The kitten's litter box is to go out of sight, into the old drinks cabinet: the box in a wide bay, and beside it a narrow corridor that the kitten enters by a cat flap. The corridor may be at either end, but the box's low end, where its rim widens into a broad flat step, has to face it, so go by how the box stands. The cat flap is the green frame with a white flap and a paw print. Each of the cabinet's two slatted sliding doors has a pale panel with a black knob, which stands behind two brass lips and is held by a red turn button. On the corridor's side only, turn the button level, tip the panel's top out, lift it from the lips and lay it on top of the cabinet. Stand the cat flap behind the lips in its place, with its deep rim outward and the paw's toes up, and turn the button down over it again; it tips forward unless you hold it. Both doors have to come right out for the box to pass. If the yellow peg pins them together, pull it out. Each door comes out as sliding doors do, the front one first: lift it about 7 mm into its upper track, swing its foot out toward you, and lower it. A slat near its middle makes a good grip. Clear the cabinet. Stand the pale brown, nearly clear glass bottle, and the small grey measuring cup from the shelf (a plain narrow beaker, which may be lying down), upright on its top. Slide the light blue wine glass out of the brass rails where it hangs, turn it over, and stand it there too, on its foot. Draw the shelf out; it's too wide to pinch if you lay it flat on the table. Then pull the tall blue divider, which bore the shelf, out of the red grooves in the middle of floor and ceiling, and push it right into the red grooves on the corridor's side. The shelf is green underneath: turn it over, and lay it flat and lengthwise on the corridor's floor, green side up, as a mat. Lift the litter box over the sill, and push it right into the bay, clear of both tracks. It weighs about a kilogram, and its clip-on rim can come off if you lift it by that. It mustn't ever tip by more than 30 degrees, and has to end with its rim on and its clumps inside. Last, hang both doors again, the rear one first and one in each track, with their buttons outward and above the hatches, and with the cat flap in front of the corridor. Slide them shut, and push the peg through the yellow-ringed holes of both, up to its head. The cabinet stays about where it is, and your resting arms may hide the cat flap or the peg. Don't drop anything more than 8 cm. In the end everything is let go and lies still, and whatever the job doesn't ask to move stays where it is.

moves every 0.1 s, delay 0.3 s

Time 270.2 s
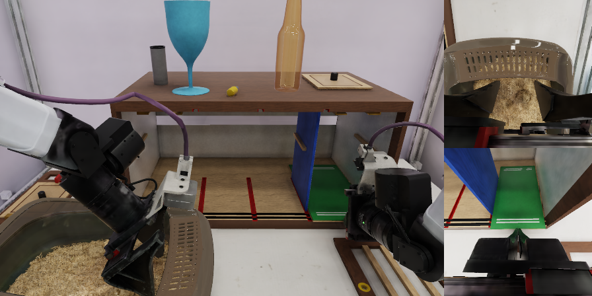C524 R570599383498530596600498503000 L481596340566575500503498400086

R500504497 L561481523508499491500
R500504497 L563481523508499490500
R500504498 L559482523508499490500
R500504497 L563481522508499490500
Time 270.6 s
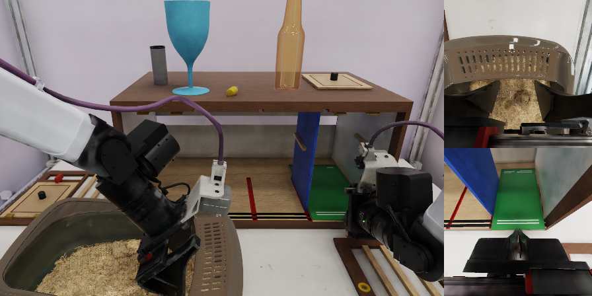C524 R570598383498529596600498503000 L492597339565576499502496400086

R500504498 L565480522508499489500
R500504498 L561480521508499490500
R501504498 L565480520508500489500
R501504498 L566480519508500489500
